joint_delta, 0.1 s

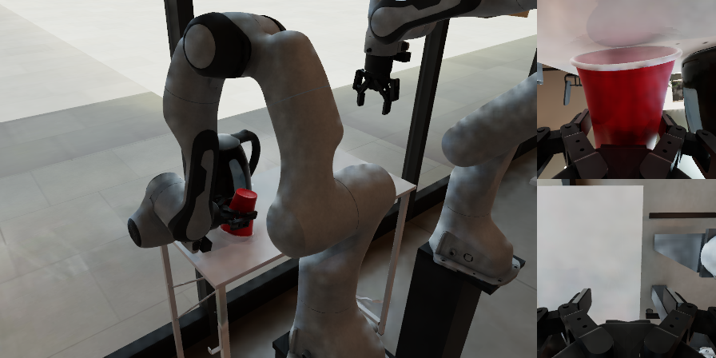R joints 0 -41 -1 -153 1 112 45, 331 -248 313, 0 2 -100, -100 1 0, 85. L joints 0 30 18 -137 -78 91 -52, 416 154 88, 8 -97 -22, 99 6 8, 74. Camera -414 709 739, 69 -53 -49, -61 -79 0

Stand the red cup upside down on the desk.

L511527496516494489530499
